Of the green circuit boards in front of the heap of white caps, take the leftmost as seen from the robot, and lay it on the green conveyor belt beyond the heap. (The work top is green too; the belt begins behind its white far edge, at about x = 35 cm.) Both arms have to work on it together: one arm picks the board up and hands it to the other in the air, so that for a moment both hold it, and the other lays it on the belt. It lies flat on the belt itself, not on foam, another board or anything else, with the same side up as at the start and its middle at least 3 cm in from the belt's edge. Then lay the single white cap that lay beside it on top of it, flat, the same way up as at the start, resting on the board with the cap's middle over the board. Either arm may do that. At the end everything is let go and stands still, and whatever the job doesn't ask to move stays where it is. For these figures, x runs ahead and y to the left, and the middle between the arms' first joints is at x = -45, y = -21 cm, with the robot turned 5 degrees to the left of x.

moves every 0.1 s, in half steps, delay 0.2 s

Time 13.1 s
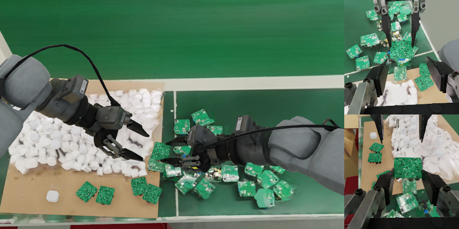C562 R493736353421557521526500597042e607643286 L480730352570571491488499401054e387674280

R499498564500522500490 L462506480500468498500
R500498544500514500490 L468508481500478500500
R502502542500514500490 L474510477500480500500
R500500562500522500490 L466512478500470498500
R500500544500514500490 L468512481500478498500
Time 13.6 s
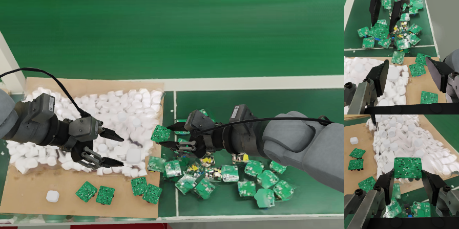C562 R493736365424558531539500592042e604643289 L472730349571570506509500400054e374674263

R498498544500514500490 L474510477500480498500
R502502562500522500490 L466510478500470498500
R500500544500514500490e493514511 L468512483500478500500
R500500544500514500490e493516511 L474510477500480500500
R502500562500522500490 L464512480500470498500
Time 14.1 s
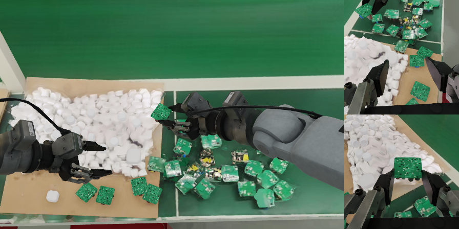C562 R493736378430558543552500585042e601645292 L463733344569569523532500405054e367676247

R498498544500516500490 L470512481500478500500
R500500544500514500490 L476512479500478500500
R502502562500522498490 L466510478500468498500
R499502546500516498490 L470512481500478500500
R496502544500514500490 L474512479500480500500
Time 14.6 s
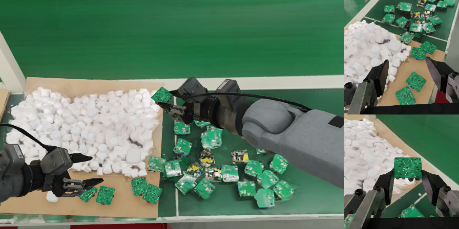C562 R494736392439558554567500575042e597648295 L455735341562568540555500416054e364676232

R502506562500522500490 L462514480502470500500
R497504546502514500490 L470514479500478500500
R497506548500514500490e480522518 L476512475498480498500
R501510564500522500490 L462512480500470498500
R495506546500516500490 L470514481500478500500
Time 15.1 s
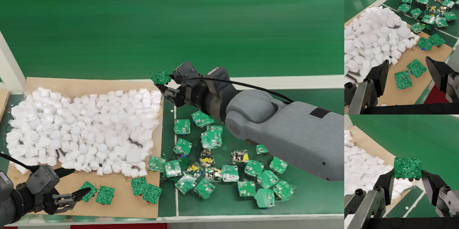C562 R493738403447558562576500565042e590651300 L449738337553567552570499429054e363676217

R495510546500514500490 L476512479500478500500
R500516562500520500490 L462512480502468500500
R497514546500514500490 L474512479500478500500
R498520544500514500490 L478512478500480498500
R498526560500518500490 L460512480502470500500
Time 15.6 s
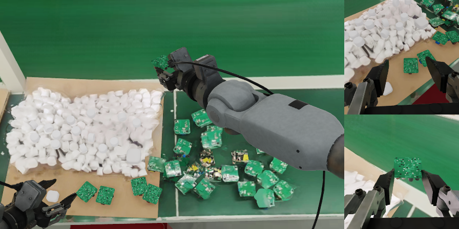C562 R492741416457558569585500553042e581657305 L440741332540566563585499447054e365674205

R492522541500512500490 L472514479500478500500
R498528540502512500490e473544513 L478512480500480498500e506482477
R495540548502514500490e462558516 L460514480500468500500e509478475
R491538529498508500490 L470514481500478502500
R493538529498508500490 L480520484500480500500
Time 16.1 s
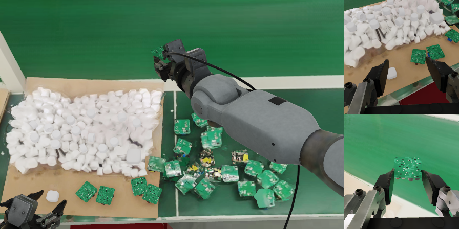C562 R490748428466557574591500542042e572665309 L431743328523565572595500470054e366672198

R496538540502510500490 L465528488502472500500
R491540527500508500490 L475526485500478498500
R498528522500506500490e479542504 L490532497498490498500
R502516522e486536501 L493536509
R498520516500504500490 L493538511500496502500
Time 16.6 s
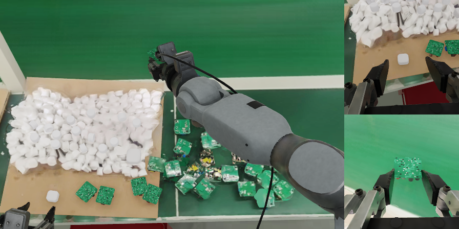C562 R488756434470558576593499537042e563675311 L426748325512564576599499486054e367670198

R497516512500504500490 L489530511
R497512510 L493524507
R501510508 L491520507
R499508508500502500490 L491518507
R497508508 L491518507500498500500
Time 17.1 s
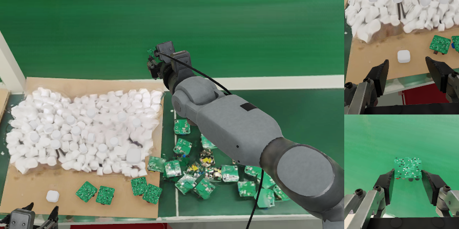C562 R488760437472558577594500534042e560681311 L426754328511564576599499487054e365672204

R495510506 L491516507
R499508506500502500490 L491516507500496502500
R500506504 L491510505
L496506502
L494504501
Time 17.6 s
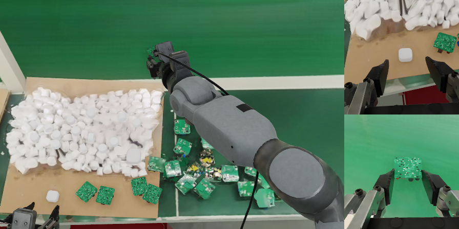C562 R487762439473557577594500533042e557683311 L426757329509564576599499488054e364672207

L494502501
L494502503
L494502503
L494502503
L494502501
L494502501
L494500501
L494500501
L494500501
L496500502
L496500502
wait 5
R500504500
R500508500
R500510498
R498510498
R498510500
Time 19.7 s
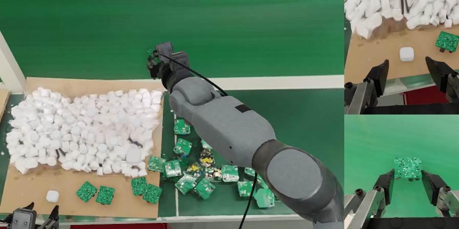C562 R488763439474558577595499533042e557684311 L425758329509564576599500489054e364673208

R498512500
R500512500
R500512500
R500514498
R500500500
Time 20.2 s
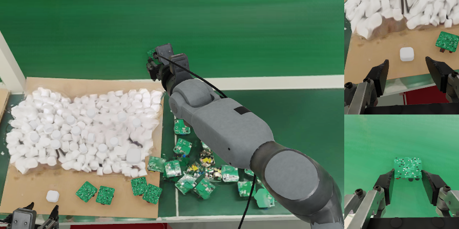C562 R487764439473557578595500533042e556685311 L425758329509564576599500489054e364673208

R500500500
hold
hold
hold
hold
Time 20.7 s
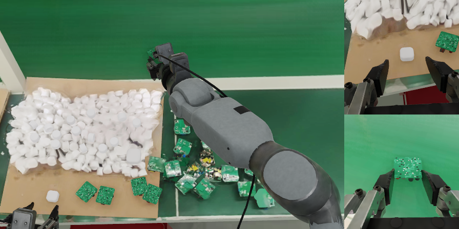C562 R487764439473557577594499533042e556685311 L425758329509564576599500489054e364673209

R500502500502500500519 L503512512498502500491
R500500500502500500519 L504520522498502500491
R500502498500500500517 L504520524500502500493
R502500500500500500506 L502518520
L503518514
L503516510
L503514508
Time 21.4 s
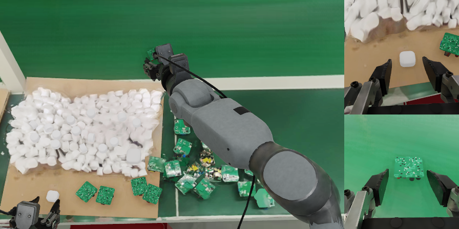C562 R487765439473557578594500533059e556685311 L426762334510564576599500487045e363675214

L501514508
L503514510498502500500
L501512508
L502506504
hold
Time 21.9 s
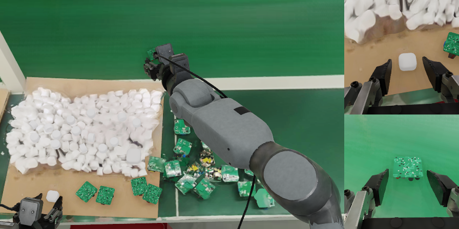C562 R487765439473557578594499533059e556685311 L426765337510565575599500487045e363676218

hold
hold
R504484484 L502502498500500500460
R509466471 L502502498500500500460
R522450464 L500502498500500500466
R528448461 L502502498500500500475
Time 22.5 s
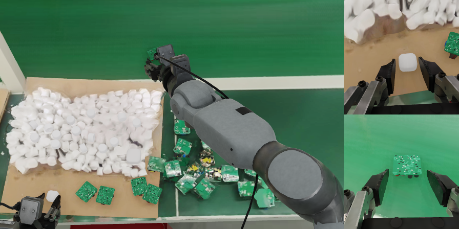C562 R489762437474557578595499532059e561682311 L426765337510565575599500487025e363676219

R536450459502500502500 L502502498500500500475
R538452462 L500502498500500500475
R540456462e572472481
R546454466e571474477
R556448461502500502500 L500470498
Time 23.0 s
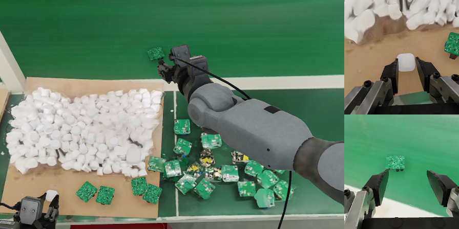C562 R500750428474556579595499532059e579670308 L426765337510565576599500487025e363676218

R565438456 L500438498
R571436455504500502500 L509400509
R567438455 L513386515
R544460466 L522406536
R522474480 L531432551504504500490
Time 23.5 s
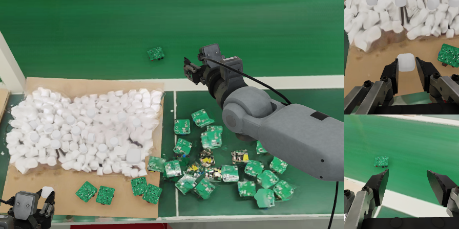C562 R517736418473554580595501532059e597663300 L427750337510566574599499487025e363675216

R512486485 L539452554
R513492493 L534462562
R506498499 L538476564502502500490
L540482564
L520488540
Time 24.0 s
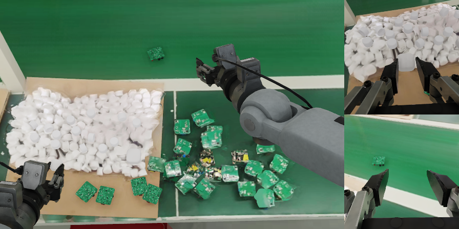C562 R520732415472554580595501532059e603659295 L436739350512565575599499484025e364677227

L522492542502502500490e507518545
L529496553e512522560
L540496564500504500490
L524498539
L520496540
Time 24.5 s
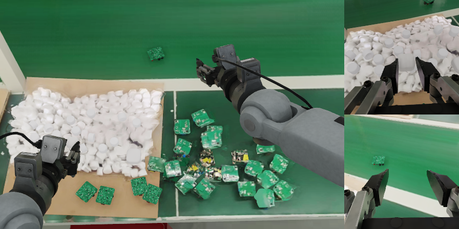C562 R521732415473554580595501532059e603659295 L444738363514565575598500482025e366681243

L531498553
L542496565502502500490
L522498540
L520498540
L529498553500502500490
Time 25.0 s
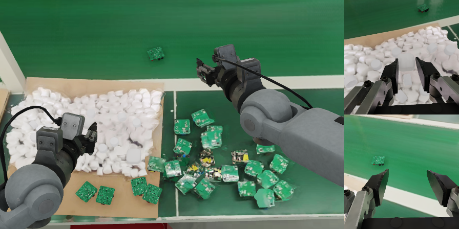C562 R521732415473554580595501532059e603659295 L451738374515565575598500481025e372683257

L540496564
L520496542
L522498540500502500490
L529500553
L539498566
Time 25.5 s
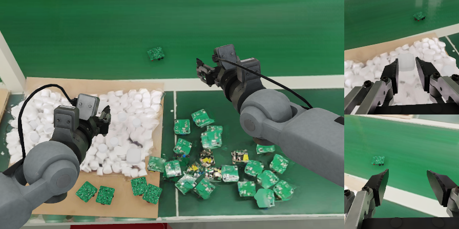C562 R521732415473554580595501532059e603659295 L458738385516565574598500479025e378684268

L522498540
L520500540502502500490e525484533
L529502553e534482542
L536504566
L520502542
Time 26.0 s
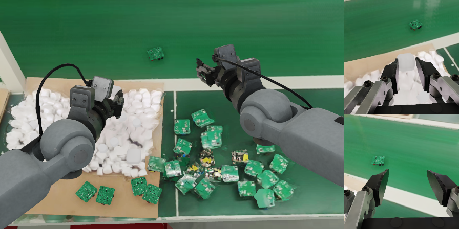C562 R521732415473554580595501532059e603659295 L467738397517565574597500477025e386684278

L518506540
L527510553500502500490
L540512562
L514510540
L514514540e535488528
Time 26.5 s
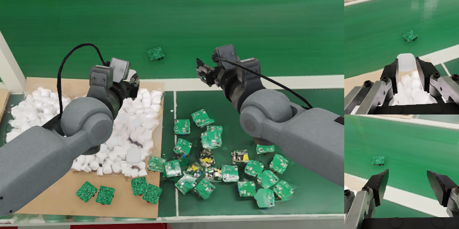C562 R521732415473554580595501532059e603659295 L475740410519564574597499476025e396683288

L523524553e551490535
L532524562
L514514540
L508526537500496500490
L513542546500494500490
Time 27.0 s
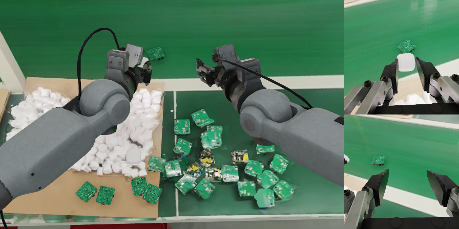C562 R521732415473554580595501532059e603659295 L481744421519564574597499476025e407684296

L521550546
L511534531
L501526526500496502490
L504526524
L510528521498498500490
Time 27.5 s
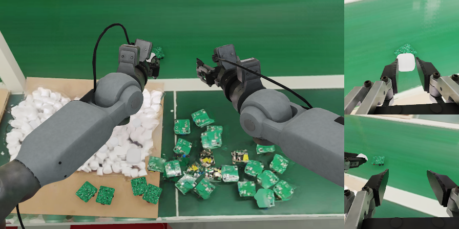C562 R521732415473554580595501532059e603659295 L484751430516564575598500479025e418687301

L502524518
L500518516
L501516512500498500490
L503514510
L505514509
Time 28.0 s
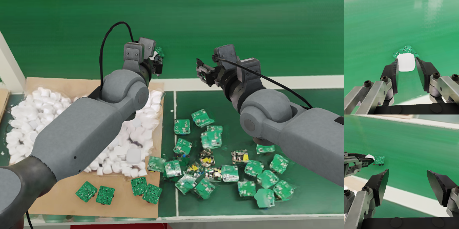C562 R521732415473554580595501532059e603659295 L486756435516565575598499480025e424689303

L503514508500498502490
L503512510
L501508506
L500504502
hold
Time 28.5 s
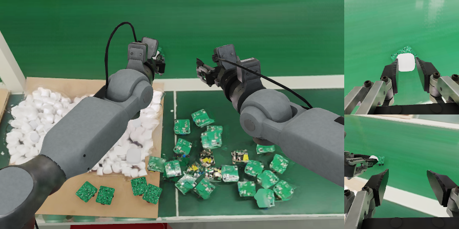C562 R521732415473554580595501532059e603659295 L487759437514565575598500481025e428691304

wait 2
L499504506
L499506510
L499506508
L499506508
L501506512502498498490
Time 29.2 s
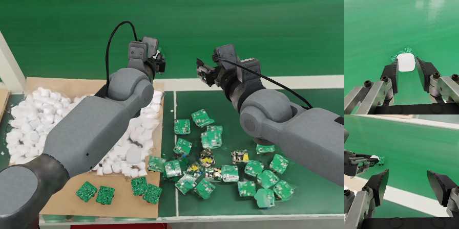C562 R521732415473554580595501532059e603659295 L487760438514565575598500481025e430691304

L501504508
L501506508
L501504512
L499504508
L498508504
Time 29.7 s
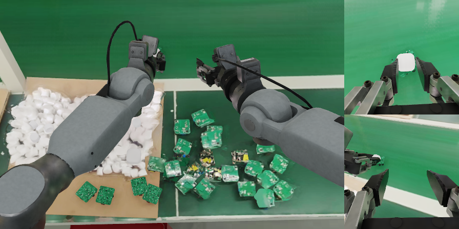C562 R521732415473554580595501532059e603659295 L488761440514564576598499482025e432692305

L500510500
L502512498
L500512498
L500500500
hold
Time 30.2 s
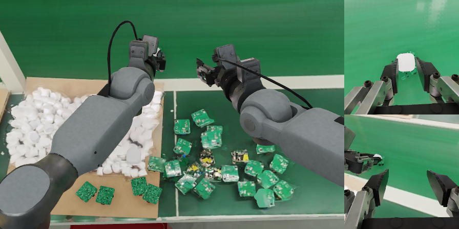C562 R521732415473554580595501532059e603659295 L487762441514564576598499482025e434693305

hold
hold
hold
L500500500502500500525
L500500500502500500525
L500502500500500500522
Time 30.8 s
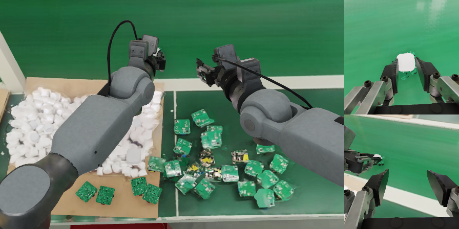C562 R521732415473554580595501532059e603659295 L487762441514564576598499482027e434692305

L500500500500500500507
L499480494
L499458488
L500432484
L502422480
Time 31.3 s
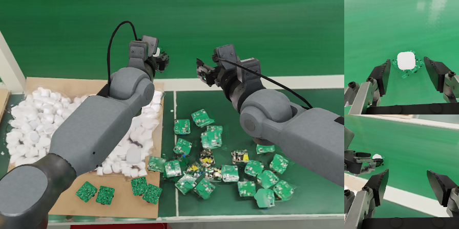C562 R521732415473554580595501532059e603659295 L486759440513564576599500483049e431691305

L504424478
L504430480
L507458489
L504482496
hold
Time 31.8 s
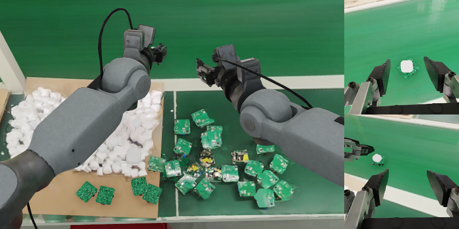C562 R521732415473554580595501532059e603659295 L486744436514564576598499482049e423685304

hold
hold
hold
hold
hold
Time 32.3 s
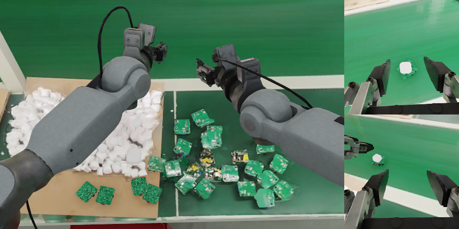C562 R521732415473554580595501532059e603659295 L486743435514564576598499482049e423684303

hold
hold
hold
hold
hold
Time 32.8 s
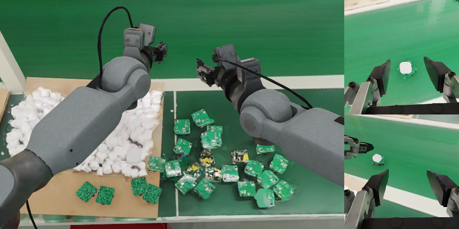C562 R521732415473554580595501532059e603659295 L486743435514563576598499482049e423684303

hold
hold
